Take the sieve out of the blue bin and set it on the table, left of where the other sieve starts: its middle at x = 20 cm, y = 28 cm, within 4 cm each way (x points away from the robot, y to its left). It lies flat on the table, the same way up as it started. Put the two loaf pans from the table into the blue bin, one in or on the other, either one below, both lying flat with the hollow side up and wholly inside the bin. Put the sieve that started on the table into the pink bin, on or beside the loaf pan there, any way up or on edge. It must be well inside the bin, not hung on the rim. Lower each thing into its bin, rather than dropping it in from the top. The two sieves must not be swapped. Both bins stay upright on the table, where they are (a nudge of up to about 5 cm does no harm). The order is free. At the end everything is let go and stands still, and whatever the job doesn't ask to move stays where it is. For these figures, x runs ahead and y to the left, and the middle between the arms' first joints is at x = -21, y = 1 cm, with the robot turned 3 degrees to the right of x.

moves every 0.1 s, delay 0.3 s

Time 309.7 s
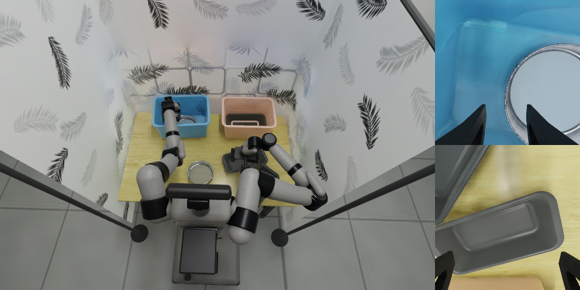C562 R540776373500600500400500506089e597718310 L440794450492594534598501521034e457734359

L500508498e505495502
L503506501
L504504502
L502502499
hold
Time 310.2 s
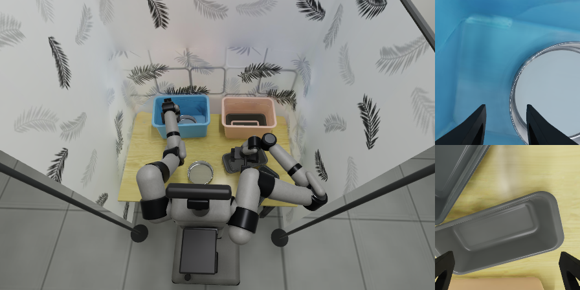C562 R540776373500600500400500506089e597718310 L439797450492594534598501521034e458733359

L500498501e499496502
Le499496502
hold
hold
hold
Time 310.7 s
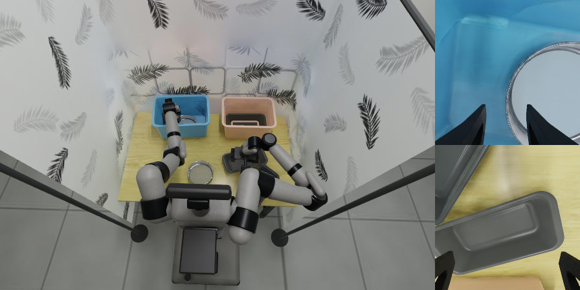C562 R540776373500600500400500506089e597718310 L440797450492594534598501521034e458733359

hold
L500506500
L500511499
L499518498
L498519498
L498516497
L497511498e498495502
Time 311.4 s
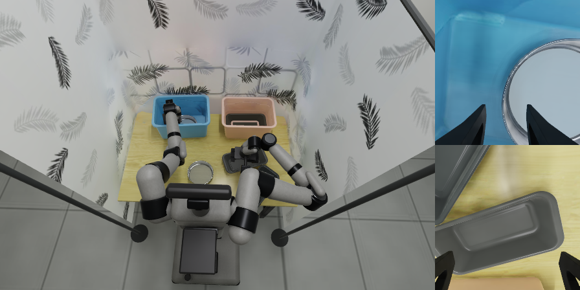C562 R540776373500600500400500506089e597718310 L440800450493594534598500520034e458733359

L496510499
L498511498
L500505501
L498503501e497494503
L499504500
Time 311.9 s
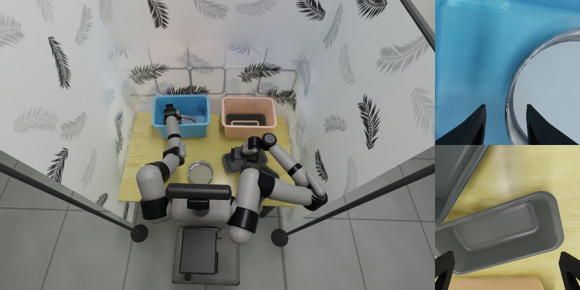C562 R540776373500600500400500506089e597718310 L440809448493594533598500521034e458733359

L499504501e496494503
L501505501e495494503
L499504501
L497503501
L496501501500499501466
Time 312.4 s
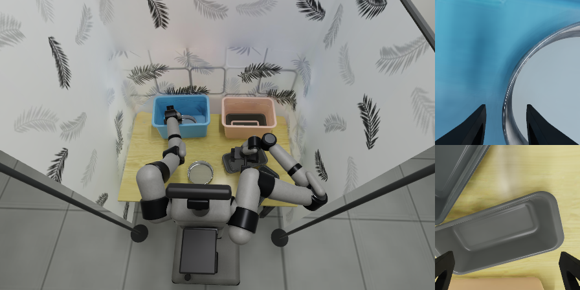C562 R540776373500600500400500506089e597718310 L441811448493594533598500520034e458732359

L495499500500499501466
L495498501500499501480
L496498501500500501495
L499500500500500500495
L498498501501499500495
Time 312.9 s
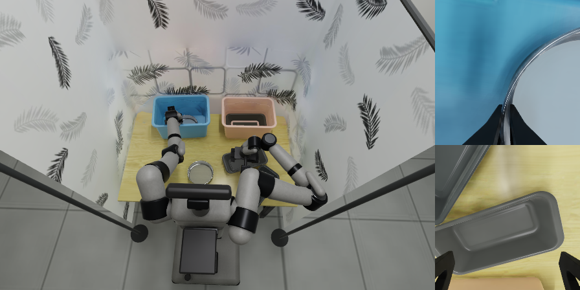C562 R540776373500600500400500506089e597718310 L441812448494594533598500520006e457731360

L498499501
hold
L502501499
L500498501
L499498502
